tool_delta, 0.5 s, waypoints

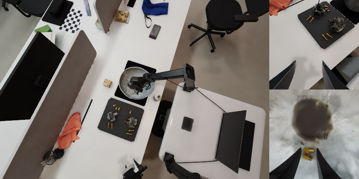R 49 937 214, -17 98 -2, 40 9 91, 37. L -20 798 -328, -38 74 55, 82 0 57, 60. Camera 967, 1 98 20, 100 -1 0

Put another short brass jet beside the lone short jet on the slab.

R498498511501499501497 L500500500500500500501
